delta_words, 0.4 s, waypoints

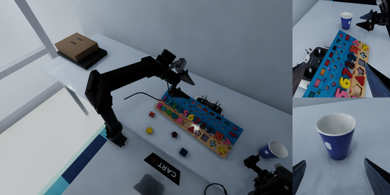R 541 646 106, 68 32 66, 70 1 -72, 86. L 208 493 395, 84 35 -42, -44 -3 -90, 87. Camera 714, 1 81 58, 100 -1 0

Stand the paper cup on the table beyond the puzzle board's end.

done
